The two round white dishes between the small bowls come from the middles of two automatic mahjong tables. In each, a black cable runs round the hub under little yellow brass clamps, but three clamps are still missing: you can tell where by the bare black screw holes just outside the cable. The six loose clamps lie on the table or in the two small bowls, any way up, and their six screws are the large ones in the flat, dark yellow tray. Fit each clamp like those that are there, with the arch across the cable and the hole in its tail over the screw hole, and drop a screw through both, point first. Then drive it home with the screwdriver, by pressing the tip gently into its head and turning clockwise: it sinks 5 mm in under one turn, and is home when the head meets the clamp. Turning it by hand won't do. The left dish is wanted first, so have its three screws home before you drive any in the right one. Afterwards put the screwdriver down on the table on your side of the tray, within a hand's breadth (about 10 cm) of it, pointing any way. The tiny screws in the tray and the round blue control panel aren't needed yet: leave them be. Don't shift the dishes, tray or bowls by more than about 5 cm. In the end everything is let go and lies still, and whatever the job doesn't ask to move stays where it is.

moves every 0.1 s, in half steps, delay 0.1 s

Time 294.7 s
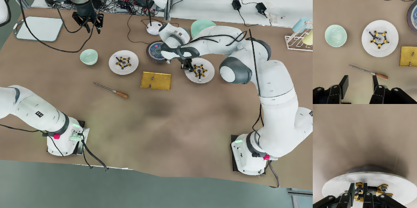C567 R563752421557578476534504594021e588641355 L424669420500600500600500493046e366590315

R500492500
R501486498
R501468498
R503452497
R504454495
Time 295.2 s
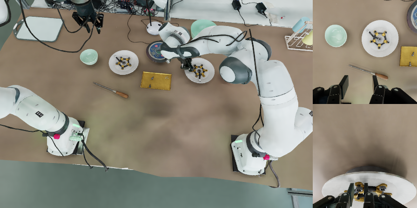C567 R563751422557579477534503594022e588641355 L424669420500600500600500493046e366590315

R508458490
R509468488
R509476486
R510480485
R510482485
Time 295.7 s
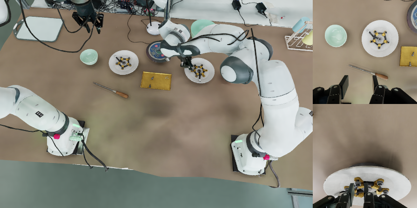C567 R562748423556579477535503594022e589640354 L424669420500600500600500493046e366590315

R509482488
R508486490
R507492492
R505498493
R504502495
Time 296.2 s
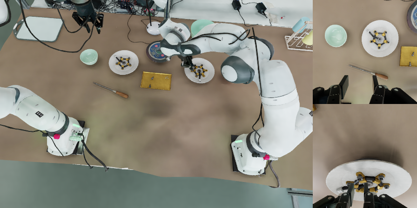C567 R563746422557578476535503594022e589638354 L424669420500600500600500493046e366590315

R503504497
hold
hold
R499502504
R496500505
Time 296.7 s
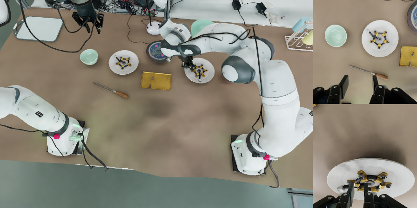C567 R564746420558578476534504594022e589638354 L424669420500600500600500493046e366590315

R496500505
R498502506
R499502504
R499504504
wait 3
R491492496515508501500
R479482492530514505500
R468472483542520508500
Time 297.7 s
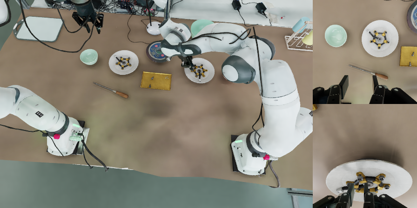C567 R563746422556580478535502594022e589636353 L424669420500600500600500493046e366590315

R463460473547524507500
R458456465549524506500
R457460462551526507500
R452468462550526509500
R450474462550528510500
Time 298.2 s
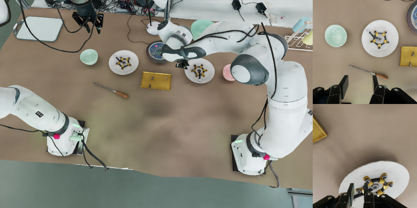C567 R552741419547588494548480586022e591624345 L424669420500600500600500493046e366590315

R446480462549528512500
R441482465548528514500
R436486465547528516505
R432488465547530518505
R429490467546530520500
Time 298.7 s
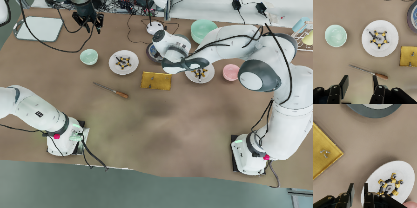C567 R539739412539591514563463568024e590616335 L424669420500600500600500493046e366590315

R427492466545530522500
R425496467545530523500
R424498469544530525500
R426502470544530525500
R425504471543530527500
